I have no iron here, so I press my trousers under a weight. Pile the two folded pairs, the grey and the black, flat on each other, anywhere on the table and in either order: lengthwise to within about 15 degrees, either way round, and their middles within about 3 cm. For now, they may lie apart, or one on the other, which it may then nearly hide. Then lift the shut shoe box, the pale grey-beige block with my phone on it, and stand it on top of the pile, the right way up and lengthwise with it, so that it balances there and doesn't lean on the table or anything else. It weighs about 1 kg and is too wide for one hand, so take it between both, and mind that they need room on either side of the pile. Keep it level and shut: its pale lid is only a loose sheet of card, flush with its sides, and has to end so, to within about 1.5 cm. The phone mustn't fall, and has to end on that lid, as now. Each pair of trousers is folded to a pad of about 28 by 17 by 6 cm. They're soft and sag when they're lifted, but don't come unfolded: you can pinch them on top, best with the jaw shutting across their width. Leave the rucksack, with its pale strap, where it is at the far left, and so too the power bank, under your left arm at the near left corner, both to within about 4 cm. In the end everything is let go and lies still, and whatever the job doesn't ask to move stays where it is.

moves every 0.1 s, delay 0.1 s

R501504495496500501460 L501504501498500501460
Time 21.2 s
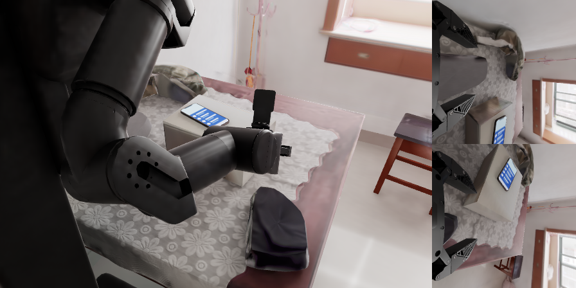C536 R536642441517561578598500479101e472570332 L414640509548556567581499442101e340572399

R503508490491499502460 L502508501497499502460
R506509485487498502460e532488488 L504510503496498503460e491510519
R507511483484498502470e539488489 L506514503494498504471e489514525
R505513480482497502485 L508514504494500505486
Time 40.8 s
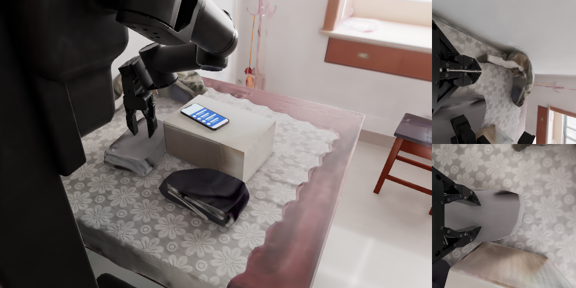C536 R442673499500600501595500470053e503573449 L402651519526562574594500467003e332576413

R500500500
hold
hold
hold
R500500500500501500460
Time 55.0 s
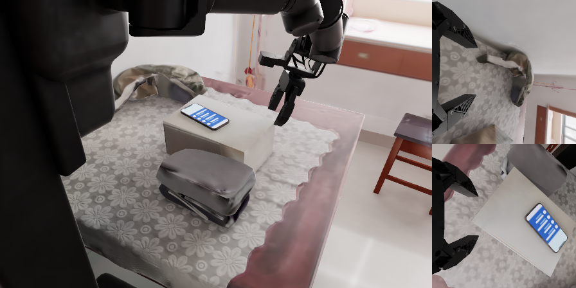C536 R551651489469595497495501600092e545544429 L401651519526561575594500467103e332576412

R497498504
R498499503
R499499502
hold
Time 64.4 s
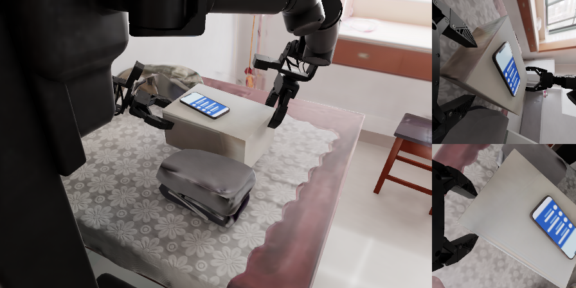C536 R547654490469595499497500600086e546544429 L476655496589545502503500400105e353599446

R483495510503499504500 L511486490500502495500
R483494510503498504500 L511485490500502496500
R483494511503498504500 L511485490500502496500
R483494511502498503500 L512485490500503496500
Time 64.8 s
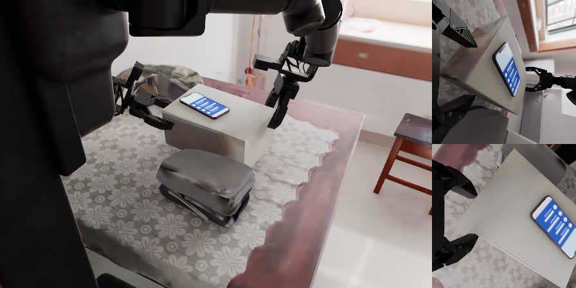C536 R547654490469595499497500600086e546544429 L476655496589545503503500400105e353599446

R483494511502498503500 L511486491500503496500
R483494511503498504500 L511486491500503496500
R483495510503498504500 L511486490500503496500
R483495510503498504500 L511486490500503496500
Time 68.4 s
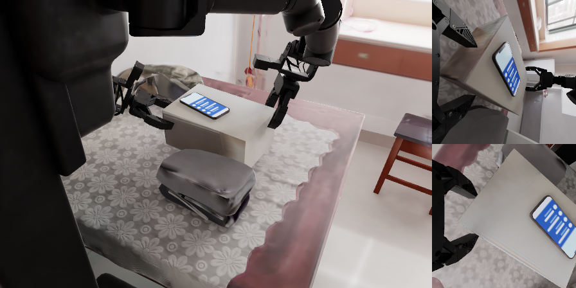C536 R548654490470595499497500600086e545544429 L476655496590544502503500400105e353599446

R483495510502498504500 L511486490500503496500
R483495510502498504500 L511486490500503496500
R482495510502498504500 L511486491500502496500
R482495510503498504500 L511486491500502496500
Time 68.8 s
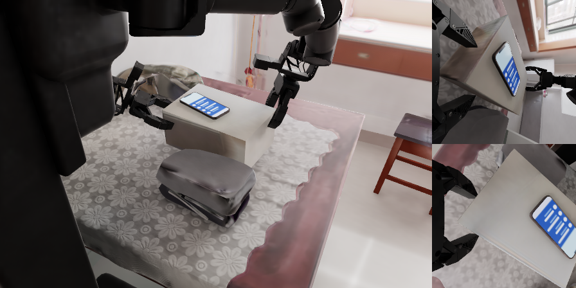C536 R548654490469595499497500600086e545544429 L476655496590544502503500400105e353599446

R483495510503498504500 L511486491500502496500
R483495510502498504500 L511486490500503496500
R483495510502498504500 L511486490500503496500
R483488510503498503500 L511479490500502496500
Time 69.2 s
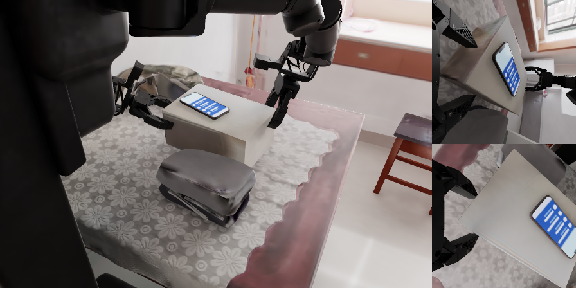C536 R548654490469595499497500600086e546543428 L476655496589545502503500400105e352599446

R482481510503498503500 L512472491500502496500
R483469511503498504500 L512461491500503495500
R483461511502498504500 L511453491499503495500
R483454511502498504500 L510446490500503495500
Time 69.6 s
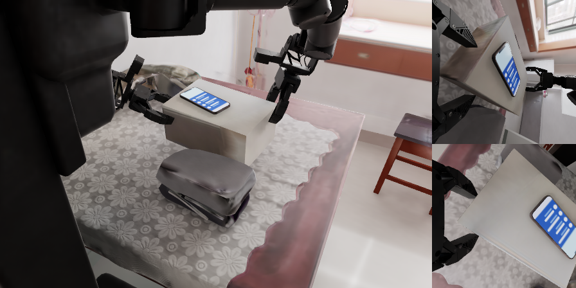C536 R548645490470595499498501600086e548537425 L477647496589545502503499400105e351598445

R484451511503498504500 L510443490500503495500
R483453501503498503500 L508445480500503495500
R481457491503498503500 L505449470500503495500
R479472480503497503500 L503465459499503495500
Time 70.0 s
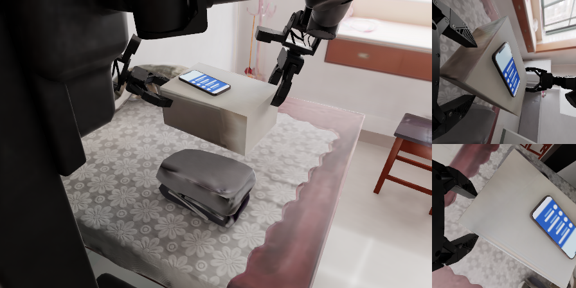C536 R547629485470595499498500600086e553527415 L476630492590544503503500400105e347596443

R478485475503498504500 L502478455499503496500
R479493479501498504500 L502487460498504497500
R479494478501498503500 L501489459498504496500
R478494475502497503500 L500489457499503496500
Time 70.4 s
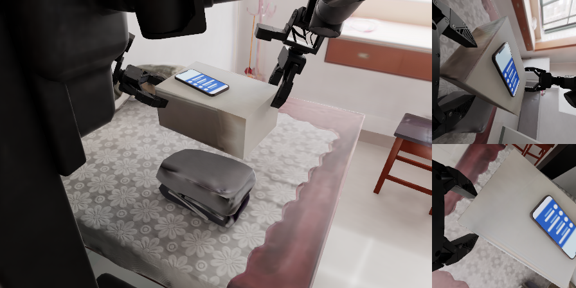C536 R545628475470595499498500600086e555524404 L474629483590544503503500400105e342593438

R479495477502498504500 L502489459499503496500
R479496477502498504500 L502488461499503496500
R479495473502498503500 L501487458499503496500
R480496477501498503500 L501487461498503496500e491489480
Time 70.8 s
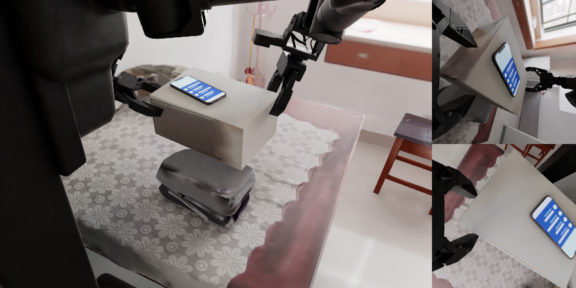C536 R543628462470595500498500600086e556524389 L471630469589545502502501400105e337589431

R480496476501498504500 L501487461498502495500e491488480
R480496472502498503500 L501486458498502495500
R480497475501498503500 L501487461498503496500
R480497477501498504500 L501487463498502496500
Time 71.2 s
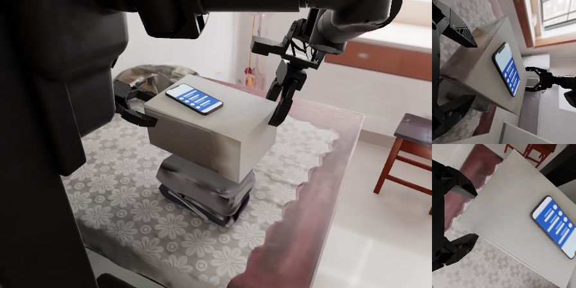C536 R541629451470595499498500600086e554528377 L469630459589545501501500400105e334584425

R480496473502498503500 L500486460499502496500
R480497475501499503500 L501487463498502496500
R480500481501499504500 L502490469498502496500
R482501484502498504500 L502491471499502496500
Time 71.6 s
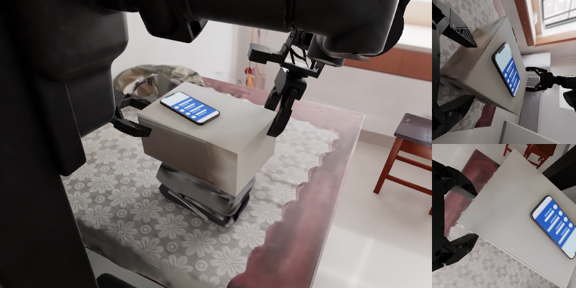C536 R538630440470595499499500600086e550533364 L467631448589545502502501400105e330580422

R482502484502498504500 L502492471498502496500
R484499492502498503500 L504491479498502496500
R485502499502498503500 L506494486498502496500
R486505502502498503500 L506496489499501496500
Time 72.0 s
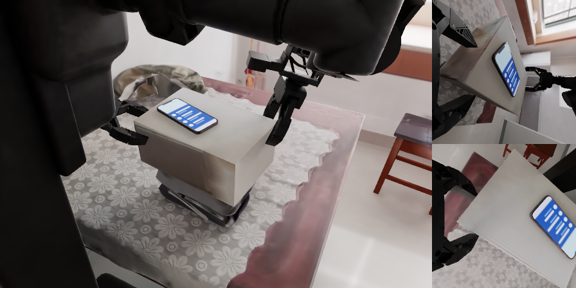C536 R538631436470595500499500600086e548535360 L466633444589545501501501400105e329578421

R486507501501498504500 L507496489498501496500
R486505500501498504500 L508493489498502496500
R489501500501499503500 L507491492499502496500
R491500501 L506491494499501497500
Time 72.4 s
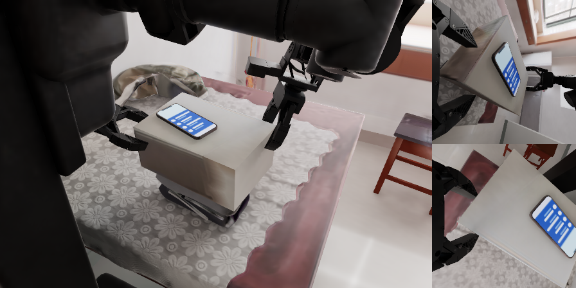C536 R537634435469595499499500600085e549535361 L466636443589545501501500400105e329579421

R492500501501499502500 L504493495
R494500500500499501500 L503495496
R494500500 L502495496499501498500
R494500500 L502496496
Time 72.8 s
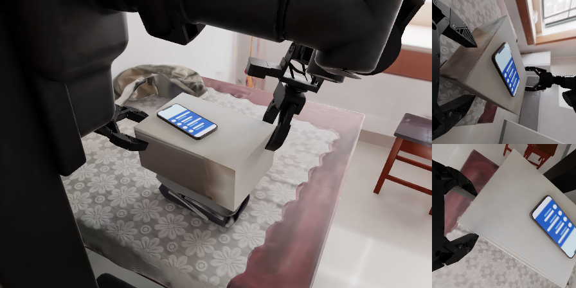C536 R537635435469595500499500600085e549535361 L466636443590544501501500400105e329579421

R494500500 L502495496
R494500500 L502495496
R494500500 L502495496
R494500500 L503495496
R494500500 L503495496
R494500500 L503495496
R494500500 L503495496
R499500500500500500518 L500497498500500499500
R504499499500500500518 L497500500500500500500
R509497499500500500515 L492504500500500502500
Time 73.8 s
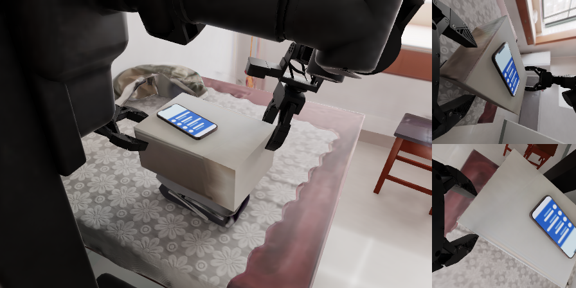C536 R537634435469595500498500600096e548535360 L466636443590544501501500400104e329578421

R514495499500500500507 L487509500500500504500
R517488494 L485518500500500507500
R520482489 L484524501500500509500
R520480489 L485523501500500509500
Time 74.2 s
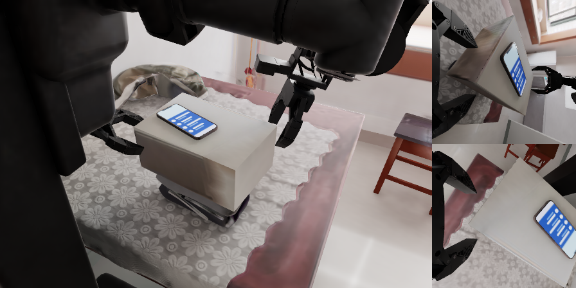C536 R544630432469595499497501600103e547536359 L461642442586551501501500400103e328577421

R518481491 L486520500500500508500
R516484492 L489516500500500506500
R512488494 L492512500500500504500
R509491496 L492510500500500504500
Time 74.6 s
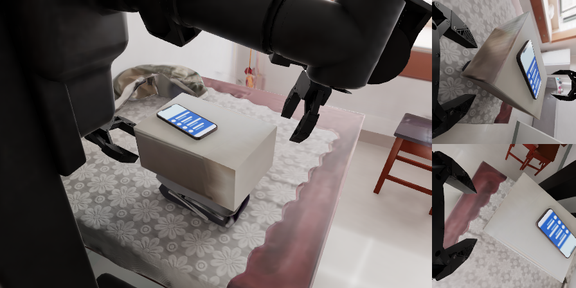C536 R550624428469595499498500600103e545537355 L457648442581559501501500400103e328577421

R508492496 L493509500500500504500
R507493496 L494507500
R505495497 L496505500500500502500
R505495498 L495505500
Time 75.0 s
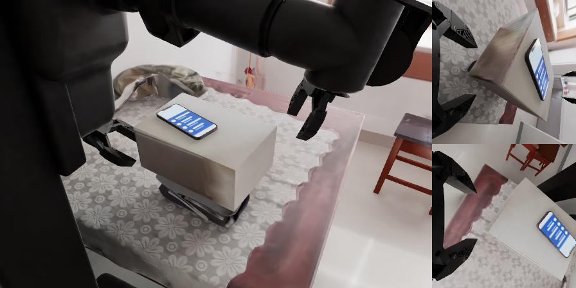C536 R552621427469595500498500600103e544538353 L455652443579562501501500400103e328577421

R505495498 L496504500500500502500
R505495498 L496505500
R504496497 L496504500500500502500
R502498499 L497502500
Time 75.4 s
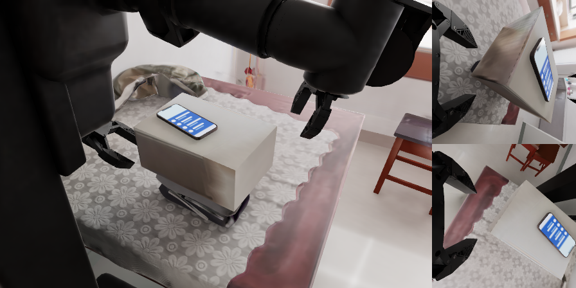C536 R554619426469595500498500600103e544538353 L453653442577564501501500400103e328577421

R501499500
hold
hold
hold
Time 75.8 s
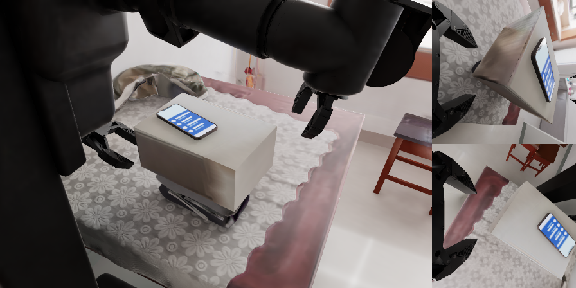C536 R554619426469595500498500600103e544538353 L453653443577564501501500400103e328577421

hold
hold
hold
hold
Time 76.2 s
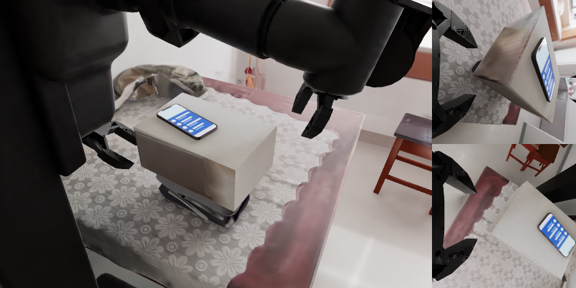C536 R554619426469595500498500600103e544538353 L453653442577564501501500400103e328577421

hold
hold
hold
hold
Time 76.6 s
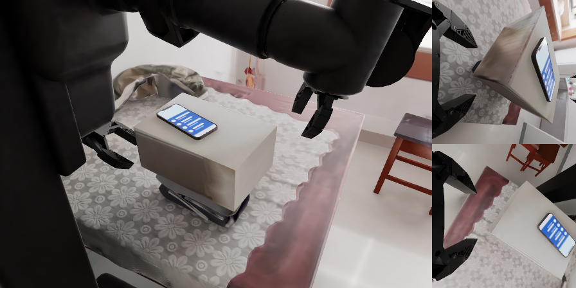C536 R554619426469595500498500600103e544538353 L453653442577564501501500400103e328577421

hold
hold
hold
hold
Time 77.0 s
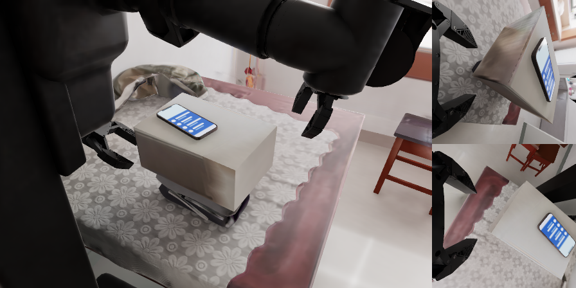C536 R554619426469595500498500600103e544538353 L453653442577564501501500400103e328577421

done
